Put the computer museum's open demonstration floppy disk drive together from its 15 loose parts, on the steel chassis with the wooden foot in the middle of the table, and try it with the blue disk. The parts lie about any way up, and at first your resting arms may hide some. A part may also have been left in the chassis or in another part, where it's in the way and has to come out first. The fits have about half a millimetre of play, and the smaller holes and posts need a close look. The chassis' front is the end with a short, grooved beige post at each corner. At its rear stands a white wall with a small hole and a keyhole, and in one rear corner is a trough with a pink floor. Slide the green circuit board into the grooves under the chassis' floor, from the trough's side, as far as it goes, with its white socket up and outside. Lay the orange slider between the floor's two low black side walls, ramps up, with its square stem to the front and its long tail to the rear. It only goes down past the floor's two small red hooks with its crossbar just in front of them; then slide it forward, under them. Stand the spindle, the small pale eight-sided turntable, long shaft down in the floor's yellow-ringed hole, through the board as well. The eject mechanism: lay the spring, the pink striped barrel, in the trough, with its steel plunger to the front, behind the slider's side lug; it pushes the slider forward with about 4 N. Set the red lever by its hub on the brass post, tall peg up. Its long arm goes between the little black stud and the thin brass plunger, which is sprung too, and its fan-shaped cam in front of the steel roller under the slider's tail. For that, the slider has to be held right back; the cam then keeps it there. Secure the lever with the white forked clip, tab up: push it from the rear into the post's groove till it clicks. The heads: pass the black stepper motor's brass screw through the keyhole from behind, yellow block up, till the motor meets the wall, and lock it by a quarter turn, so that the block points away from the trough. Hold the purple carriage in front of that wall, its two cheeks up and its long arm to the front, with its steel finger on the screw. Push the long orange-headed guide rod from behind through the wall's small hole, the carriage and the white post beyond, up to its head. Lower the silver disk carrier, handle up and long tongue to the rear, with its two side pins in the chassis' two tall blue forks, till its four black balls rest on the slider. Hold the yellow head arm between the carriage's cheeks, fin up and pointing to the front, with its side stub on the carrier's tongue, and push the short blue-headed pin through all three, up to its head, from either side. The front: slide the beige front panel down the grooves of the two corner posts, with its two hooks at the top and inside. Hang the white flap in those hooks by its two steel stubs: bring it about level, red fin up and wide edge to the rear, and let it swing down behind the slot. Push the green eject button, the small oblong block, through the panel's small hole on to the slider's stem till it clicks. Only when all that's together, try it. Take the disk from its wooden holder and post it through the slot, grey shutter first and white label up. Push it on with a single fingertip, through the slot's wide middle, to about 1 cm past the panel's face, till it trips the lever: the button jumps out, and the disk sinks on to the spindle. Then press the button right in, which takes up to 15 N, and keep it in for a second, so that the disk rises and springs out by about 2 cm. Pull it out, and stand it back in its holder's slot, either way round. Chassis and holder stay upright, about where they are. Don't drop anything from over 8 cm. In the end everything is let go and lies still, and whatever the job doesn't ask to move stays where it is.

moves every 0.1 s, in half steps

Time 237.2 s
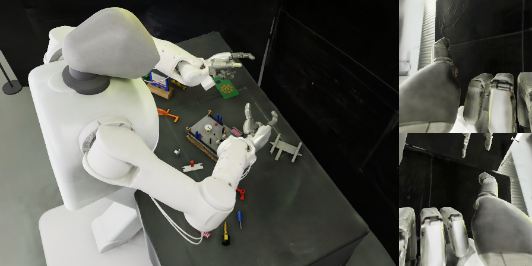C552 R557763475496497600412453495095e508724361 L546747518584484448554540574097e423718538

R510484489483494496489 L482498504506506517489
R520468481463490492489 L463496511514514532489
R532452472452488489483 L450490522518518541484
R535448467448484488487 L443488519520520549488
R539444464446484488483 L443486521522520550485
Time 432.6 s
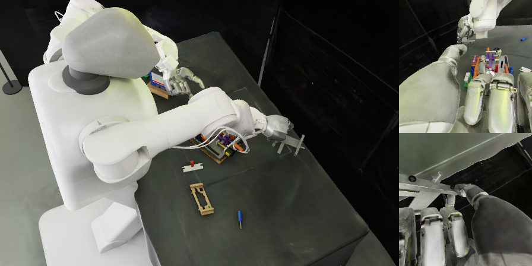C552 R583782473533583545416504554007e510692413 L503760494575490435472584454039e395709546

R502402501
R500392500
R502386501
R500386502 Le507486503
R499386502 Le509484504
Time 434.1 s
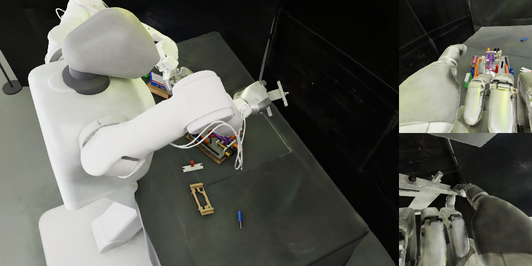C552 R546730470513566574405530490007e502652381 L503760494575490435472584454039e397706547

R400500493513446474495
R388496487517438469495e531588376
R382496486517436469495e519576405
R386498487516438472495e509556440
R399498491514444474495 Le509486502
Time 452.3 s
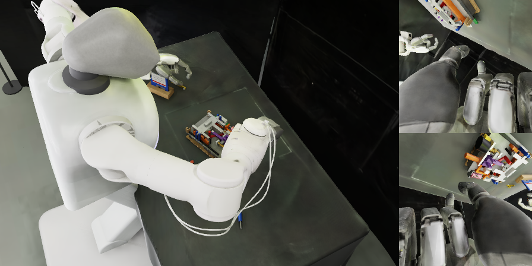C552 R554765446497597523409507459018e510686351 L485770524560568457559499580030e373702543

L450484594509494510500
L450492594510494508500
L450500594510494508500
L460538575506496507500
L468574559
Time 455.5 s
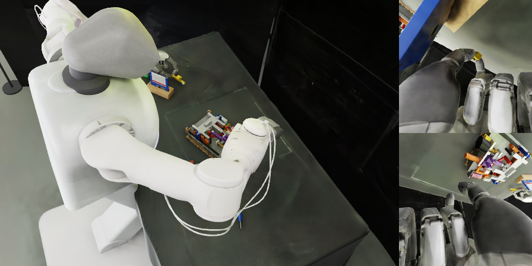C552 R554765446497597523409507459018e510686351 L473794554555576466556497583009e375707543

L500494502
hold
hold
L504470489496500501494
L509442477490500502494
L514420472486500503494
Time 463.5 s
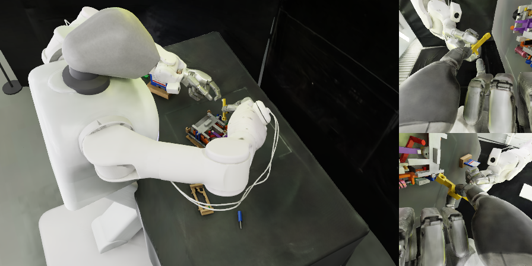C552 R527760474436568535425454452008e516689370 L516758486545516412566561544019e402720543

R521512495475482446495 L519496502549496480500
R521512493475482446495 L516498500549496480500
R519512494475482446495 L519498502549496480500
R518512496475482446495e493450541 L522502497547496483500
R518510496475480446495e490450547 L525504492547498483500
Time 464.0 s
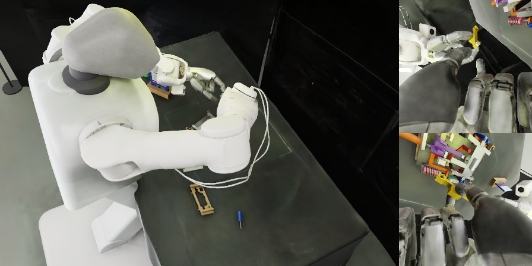C552 R533764472472596508418480447008e516679377 L520759486552544427571526566019e406718543

R516508496482484457495 L528512477526500488500
R512508497486488466495 L531522466507500496500
R504504499492494483495 L517516477
L504502493
hold
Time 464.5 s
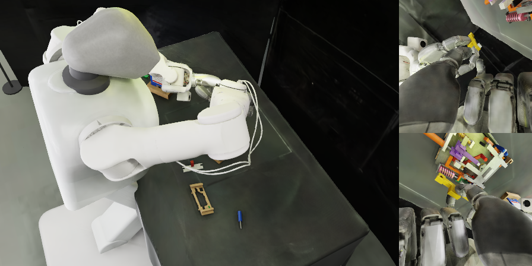C552 R535765471496600496420494441008e515674383 L525762481555550433572514568019e414721541

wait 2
L506506492
L512512483
L513512478
L513512478
L513514478500498500500
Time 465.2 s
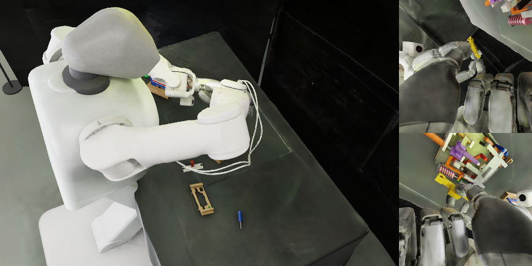C552 R535765471496600496420494441008e515674383 L528764478555550433572513569019e418723539

L514514480
L507508488500500500494
L501502496500500500494
L500500500500500500493
Le507490503
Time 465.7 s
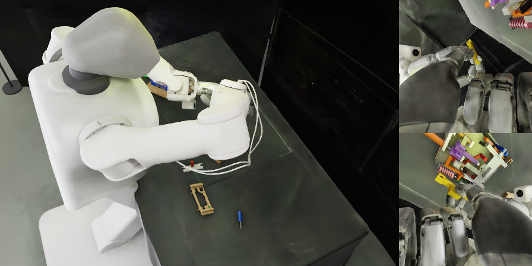C552 R535765471496600496420494440008e515674383 L530766475556550434571513569010e420724537

L500500498500500500490e507490503
L500500498500500500492
L500500498500500500495
L500500498500502500495
L500500498500500500495
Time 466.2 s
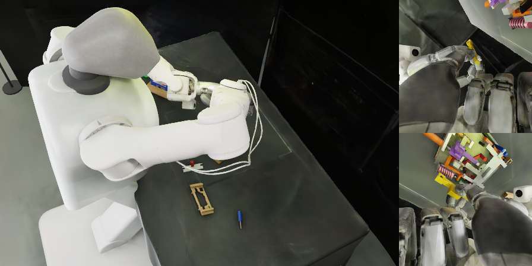C552 R535765471496600496420494440008e515674383 L530766475556550434571513569008e421723537

hold
hold
hold
R502500500500500498516
R502500500500500498516
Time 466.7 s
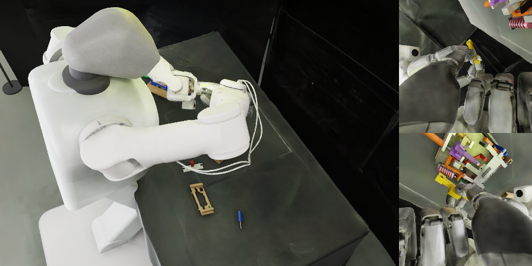C552 R535765471496600496420494440013e515674383 L530766475556550434571513570008e421723537

R502500501500500500509
hold
hold
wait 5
R502476500
R502452500
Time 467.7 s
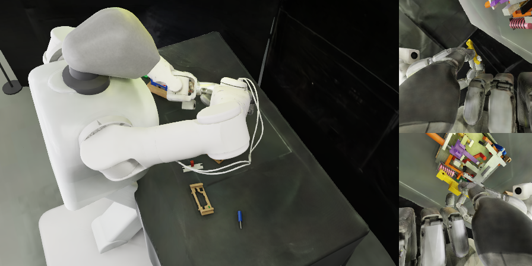C552 R535762471496600496420494440018e514672382 L530766475556550434571513570008e421723537

R502450481500502498508
R502456463500504498508
R504470429499512496507e480458447
R506484402497520495500e472456433
R507502396496526493500
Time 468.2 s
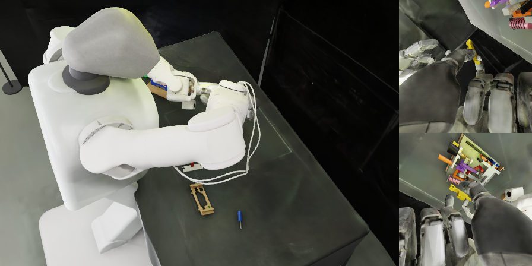C552 R535754457498600494415495448027e510664370 L530766475556550434571513570008e421723537

R504520394496530491500
R504526394496532491500e475478456
R505526396496532491500e467446491
R505524396493530489500
R504524394493530489500
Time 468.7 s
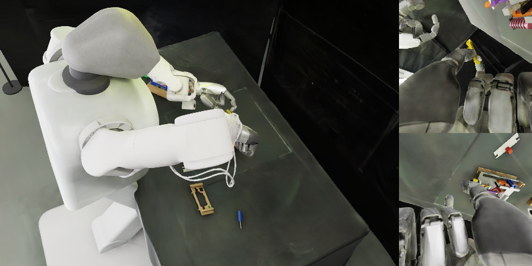C552 R536762424504599488402502478027e502654365 L530766475556550434571513570008e421723537

R505528396496530491500
R505530396496530491500
R502554413494522493500e512500571
R503578432497514495500e538536575
R499592445497508497500
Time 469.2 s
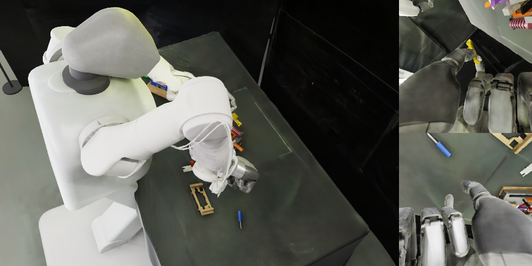C552 R537777401508598484400508499027e504653380 L530766475556550434571513570008e421723537

R499596453498506499500
R500578463
R500560473
R501530485e510528535
R499506496e499506531
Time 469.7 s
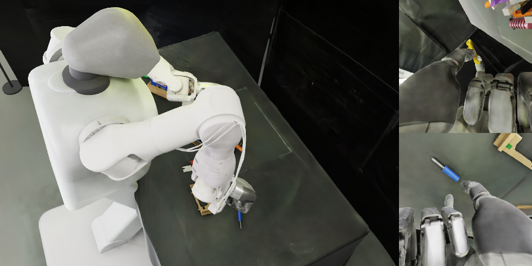C552 R537793394508598483400508501027e512667388 L530766475556550434571513570008e421723537

hold
hold
hold
R501522498500502500496
R503544497
R501540496e510542533
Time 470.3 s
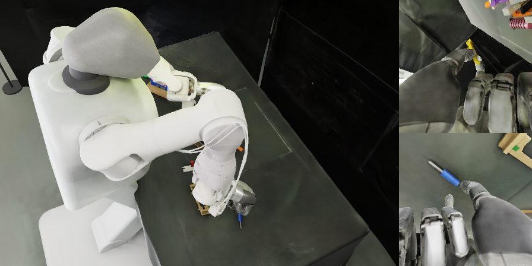C552 R538798393508598483400508502026e513672390 L530766475556550434571513570008e421723537

R501530496e505532538
R502522500
R501520498
R502512500500498500491
R500504500500498500491e497506521
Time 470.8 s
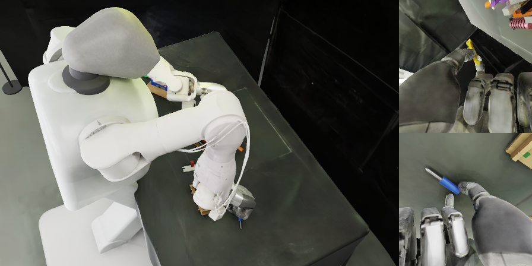C552 R538803393508598483400508501018e514678395 L530766475556550434571513570008e421723537

R500504500500500500492e496506526
R500506502500500500495
R500502500500500500487
R500498500500500500489
R500498500500500500493
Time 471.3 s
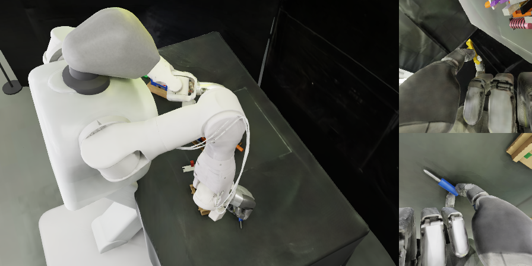C552 R538804393508598482400508501009e514678398 L530766475556550434571513570008e421723537

R500500500500500500493e498502511
R500480500500500500493e492482510
R500458502
R502454500
R502456500
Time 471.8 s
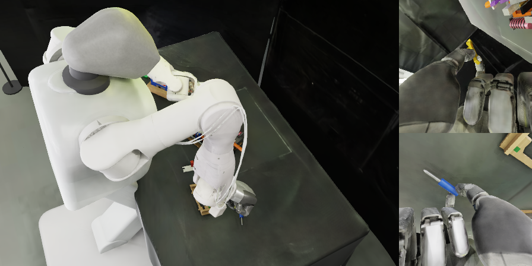C552 R538797393508598483400508501009e512672398 L530766475556550434571513570008e421723537

R500474500
R500494500
hold
hold
R492472518498488500493 L483514496508498498495
R482444537496476501493 L467530489514494499495
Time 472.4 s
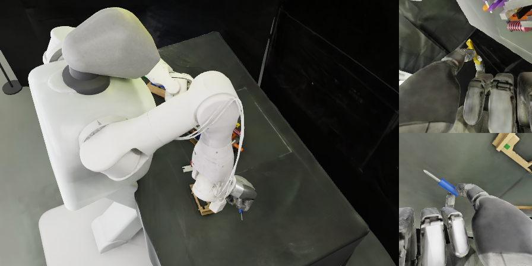C552 R537791395508598482400508497009e509666399 L529767474557551435570511570008e421723537

R478442548494460501493 L460536489514490499495
R476450555492446502493 L460534487516490498495
R478472548492440502493 L462534486516492498495
R481490541493440504493e483488516 L464532488514492499495
R480494539491440504493e489490507 L480518492506496501495
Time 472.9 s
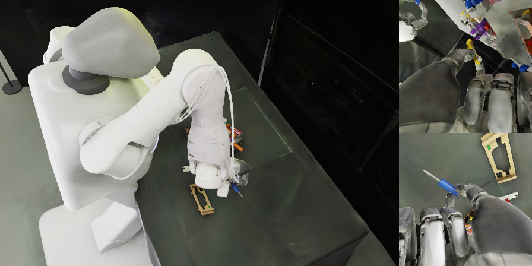C552 R530781409516597482417503444009e499656409 L518777471562559449564499577008e423723537

R484494539490442502493 Le498504499
R482496539490440502493 Le494506499
R483496541493440504493e487496515 Le496504499
R483496541493440504493e494492499 Le498502500
R482496539492440502493
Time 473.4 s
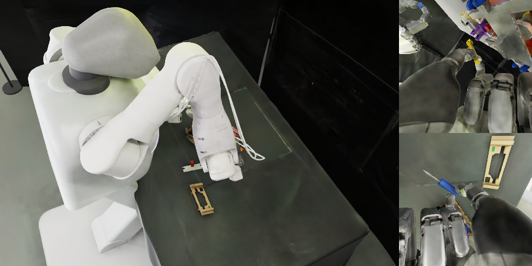C552 R525780420523596486462495407009e495655414 L518777471563559449564499577008e424722537

R482496539490440502493
R480496539491440504493e494494501
R481496541491440504493e500492492
R485496541491442504493
R483496541493442504493
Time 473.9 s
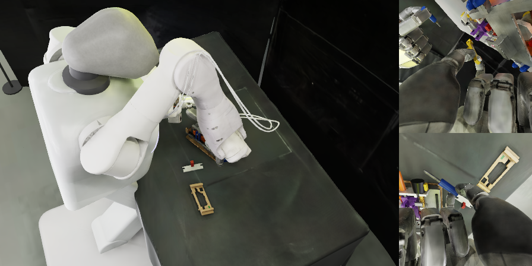C552 R520779432526596492520486403009e493655418 L518777471563559449564499577008e424722537

R480496539493440504493e503500495
R478508546490440502493e511510495
R476520555492444502493
R475530551495458503493
R477536544495470503493e522534505
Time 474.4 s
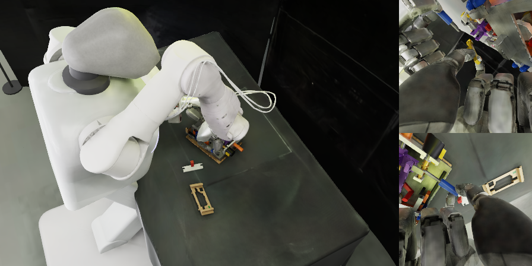C552 R514784445526597499564482426009e495659420 L518777471563559449564499577008e425721537

R488520521496486501493e518520496
R497504503
hold
hold
L500504500
L502506500
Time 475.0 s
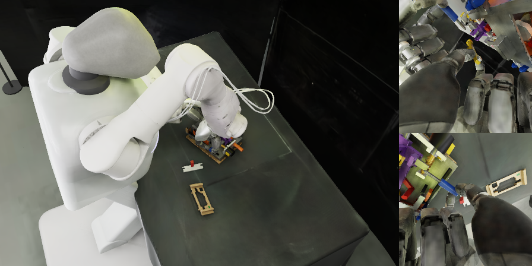C552 R513785447526597499567481428009e497661419 L518777471563559449564499577008e425721537

L502508500500498500495
L500506500
L500504500
L500506500
L500508500
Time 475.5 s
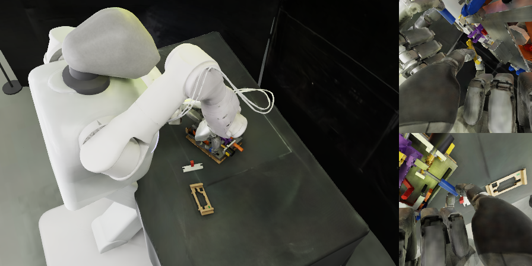C552 R513785447526597498567481428009e497661419 L518779471563559450563499578008e426722536

L500508500
L500506500e479526497
L500506498e472532496
L498510500
L500506500
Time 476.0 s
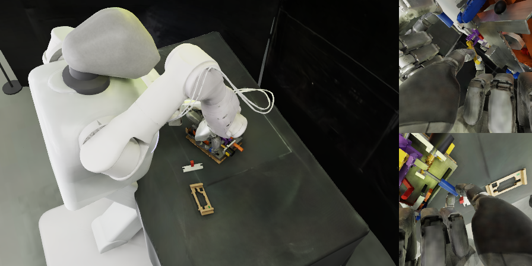C552 R513785447526597498567481428009e497661419 L518781471563559450563499578008e422727535

L500506500
L500508500e476528493
L500508500e472532492
L496512501
L500506500
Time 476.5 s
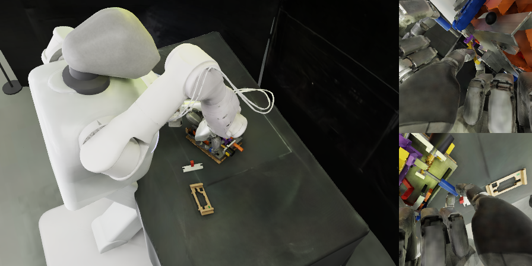C552 R513785447526597498567481428009e497661419 L518783471563559450563499578008e419731534

L500504500
Le482518494
Le482518494
hold
hold
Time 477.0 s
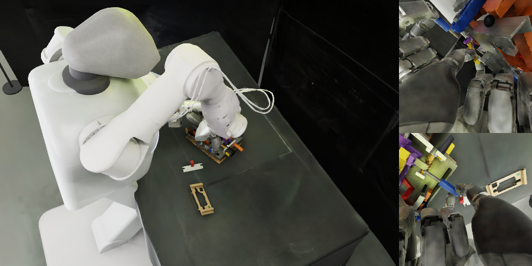C552 R513785447526597498567481428009e497661419 L518783471563559449563499578008e417733533

hold
hold
hold
hold
R505504503511498510493
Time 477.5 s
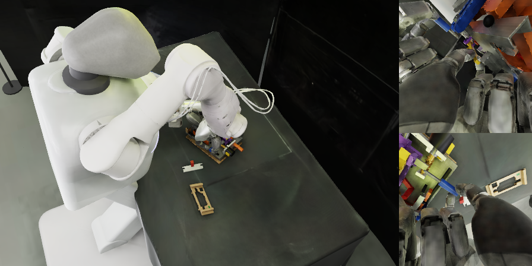C552 R513785447524597500567483428009e498662418 L518783471563559449563499577008e417733533

R510508506519498520493
R510510506522500524493e562540430
R510510508522500524493e570550404
R507506503513502513493
hold
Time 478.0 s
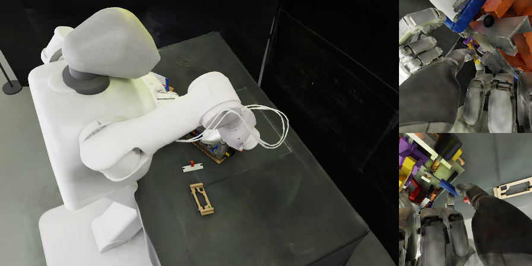C552 R515787448509598515569505427009e510671404 L518783471563559449563499577008e417733533

hold
hold
hold
R503498503500498500493
R503498505502496500493
R501500504e514512470
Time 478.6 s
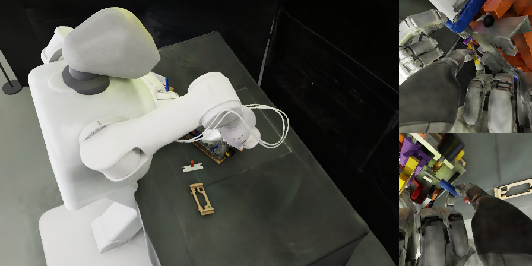C552 R515787449509598516570506429009e510672403 L518783471563559449563499577008e417733533

R503500503e518516461
R507500503
R505500505
R503500505e511514475
R503500505e513518468
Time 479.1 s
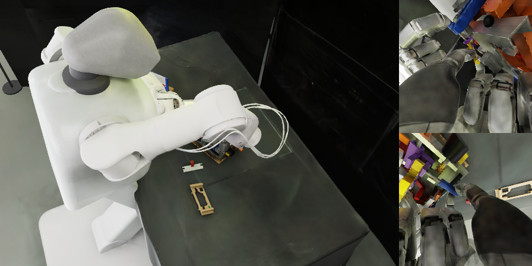C552 R516787450509598516570506429009e513674397 L518783471563559449563499577008e417733533

R507500504
R505500505
R503500503
R505500505e505512486
R505498505e507514484
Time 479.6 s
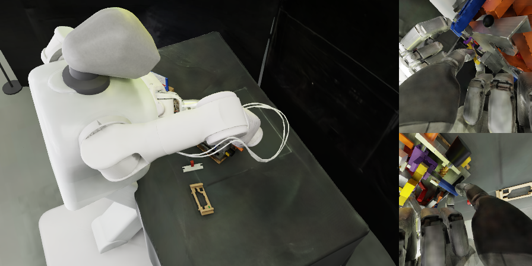C552 R517787451508598516570506429009e514677394 L518783471563559450563499577008e417733533

R500500500
hold
hold
hold
hold
R500498498498500500493
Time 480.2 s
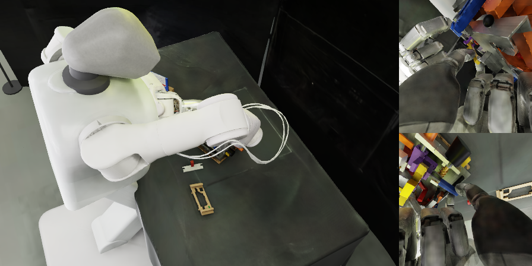C552 R517787451508598516570506429009e514677393 L518783471563559450563499577008e417733533

R499498496
hold
hold
R502500501
R503500503
